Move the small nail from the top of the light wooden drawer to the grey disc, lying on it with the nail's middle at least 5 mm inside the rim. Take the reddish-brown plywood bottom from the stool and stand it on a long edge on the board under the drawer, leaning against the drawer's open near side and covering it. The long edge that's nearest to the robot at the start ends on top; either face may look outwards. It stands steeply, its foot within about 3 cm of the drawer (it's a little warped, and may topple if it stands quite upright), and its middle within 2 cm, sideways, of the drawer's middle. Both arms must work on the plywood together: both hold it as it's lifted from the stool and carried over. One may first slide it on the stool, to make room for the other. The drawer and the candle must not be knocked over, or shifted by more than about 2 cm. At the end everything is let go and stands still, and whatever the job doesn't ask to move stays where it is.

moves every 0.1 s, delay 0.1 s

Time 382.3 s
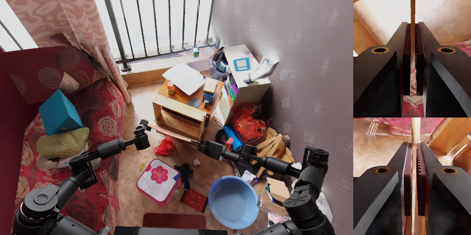C558 R528802388423540550527450582003e653716309 L447802421491580559459551424003e389729320

R498498499501499500514
R498498499501499500496
R499499500501500500495
R499500500501500500495
hold
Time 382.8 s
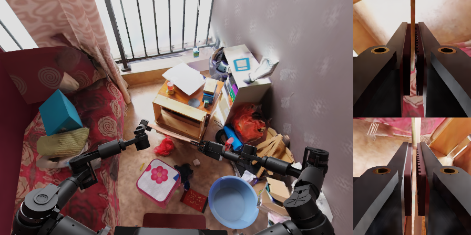C558 R528802387423540550527449582003e653716309 L447802421491581559459551424003e390728321

hold
hold
R504499504500501501504 L506497508499501501504
R508499508499502502500 L512495515499502502500
R508501510498502502500 L511497515498501502500
R506503510497501502500 L507501512497500501500
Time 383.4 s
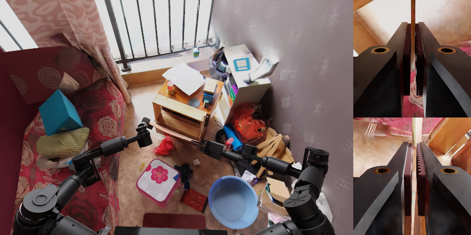C558 R530802389423539551529451582003e653715310 L450801425490581557455548424003e395726323

R504499511496500502500 L506499511496500501517
R504496511495500502500 L506496511495500502517
R506493515493500503500 L515491513501501496530
R509492520490500504500 L524486515507503490519
R510491524489500504500 L526488515509505488527
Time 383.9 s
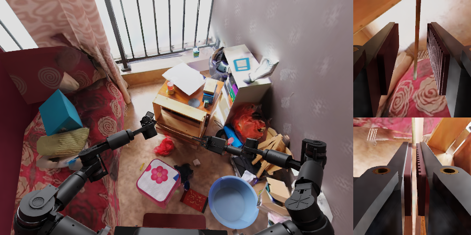C558 R532799397421540546533464587003e649707318 L459798431497582557456551426034e400722326

R511492525489499504500 L525489518509505487518
R511492525490499504500 L526490519509504487526
R510493525490500504500 L526491519509503487517
R509496523491499504500 L524494517508503488510
R508498521492499504500 L521496516507502489500
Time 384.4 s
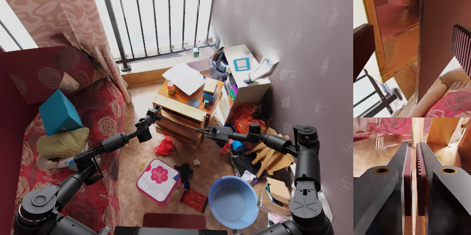C558 R538795410417541537535486593003e641697328 L472792442520569570467572439065e395726323

R506499516494500503500 L516497513505501492500
R505500513495500502500 L514498510504502494500
R503500509496500501500 L510499507503501495500
R502501506 L506500504502500497500
R501501502 L503500502
